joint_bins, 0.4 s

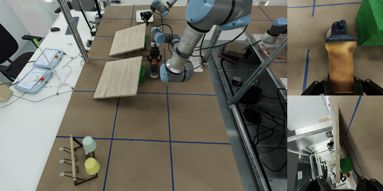R joints 46 -102 85 -127 -106 -45, 436 -518 106, 36 93 -11, -31 1 -95, 75. L joints -17 -140 -86 -69 -97 -163, 312 66 16, 0 34 -94, 100 -5 -2, 54. Camera 374 1121 1000, 3 -57 -82, -100 -3 -1

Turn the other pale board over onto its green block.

128 128 128 128 128 128 218 128 129 127 128 127 128 44
